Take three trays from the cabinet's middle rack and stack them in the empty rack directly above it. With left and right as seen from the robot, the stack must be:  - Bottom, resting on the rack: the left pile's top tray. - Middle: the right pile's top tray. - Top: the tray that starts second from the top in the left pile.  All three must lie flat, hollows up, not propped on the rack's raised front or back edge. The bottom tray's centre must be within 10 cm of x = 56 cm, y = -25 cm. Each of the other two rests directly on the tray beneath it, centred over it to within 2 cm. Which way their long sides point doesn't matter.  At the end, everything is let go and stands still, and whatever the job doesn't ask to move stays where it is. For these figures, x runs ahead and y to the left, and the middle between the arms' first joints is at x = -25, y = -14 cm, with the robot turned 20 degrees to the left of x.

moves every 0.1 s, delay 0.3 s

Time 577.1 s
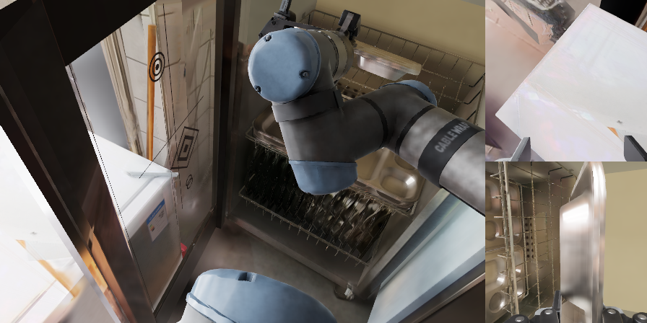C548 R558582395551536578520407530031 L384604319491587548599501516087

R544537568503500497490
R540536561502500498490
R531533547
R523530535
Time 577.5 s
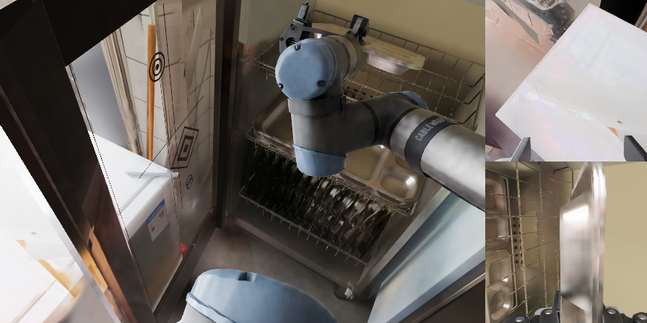C548 R567589410551533579518406527031 L384604319491587548599501516087

R515524522
R509519513
R505514507
R502510504
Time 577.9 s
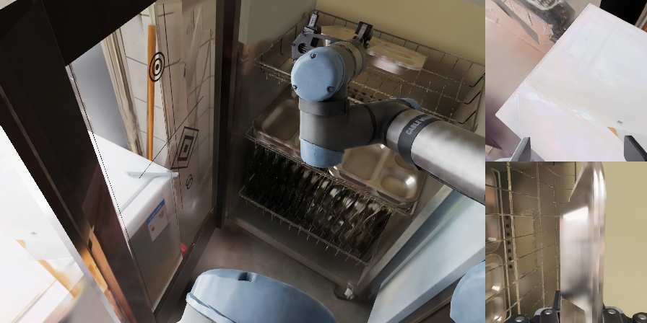C548 R575597422552531580517405526031 L384604319491587548599501516087

R501506503
R501504502
R500503502
R500503501
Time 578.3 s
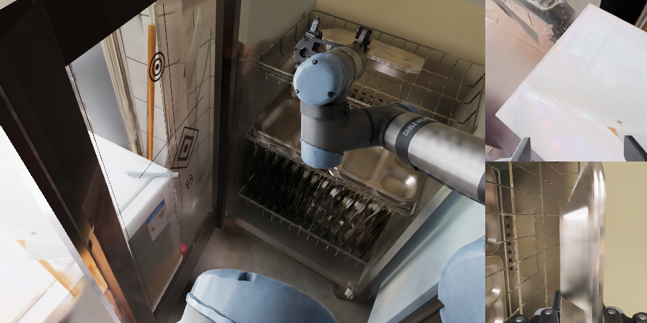C548 R577601424552531580517405526031 L384604319491587548599501516087

R500502501
hold
hold
hold
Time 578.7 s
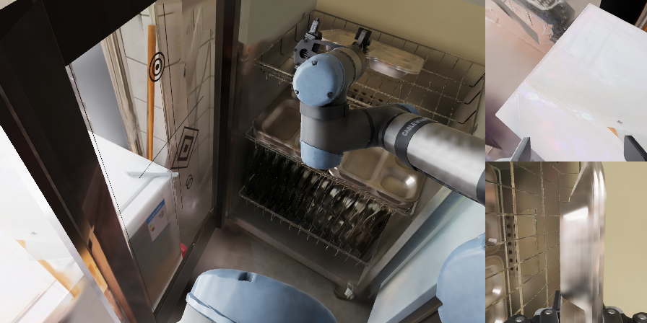C548 R577601425552531580517405526031 L384604319491587548599501516087

hold
R498499497
R497498494501500499490
R495497491
R494496489
R495498490499500501514
R496500493497500503500
R498505495493500506512
